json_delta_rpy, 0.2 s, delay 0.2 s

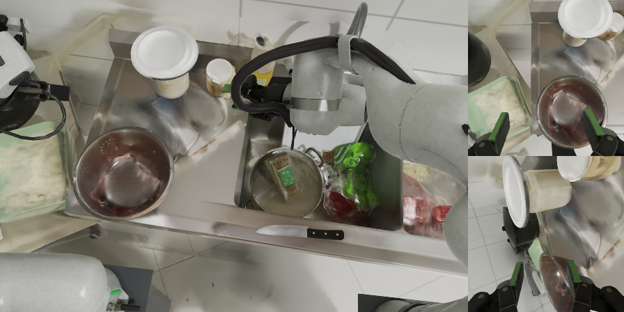R 497 88 501, 27 83 -48, -20 -44 -87, 58. L 349 441 699, 50 0 -87, -1 -100 -1, 91. Camera -13 43 1343, 38 2 -92, 11 -99 2

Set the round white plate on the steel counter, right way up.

{"right": {"position": {"x": 14.6, "y": 18.1, "z": -7.7}, "rotation": {"roll": 5.4, "pitch": -2.6, "yaw": -2.9}}}
